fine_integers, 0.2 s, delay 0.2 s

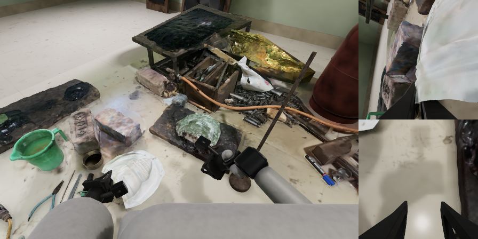R 400 -39 133, 29 41 -86, 81 -58 0, 39. L 379 328 113, 94 -11 -32, -34 -33 -88, 5. Base. Camera 62 61 741, 69 1 -72, 1 -100 0
39956,-3903,13324,-25068,-12892,-6765,3916,37858,32753,11329,-17051,13192,-13318,506,0,0,0

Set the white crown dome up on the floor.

39949,-3891,13326,-25056,-12895,-6755,4044,37918,32658,7591,-17050,13250,-13337,0,-22,-8,-6
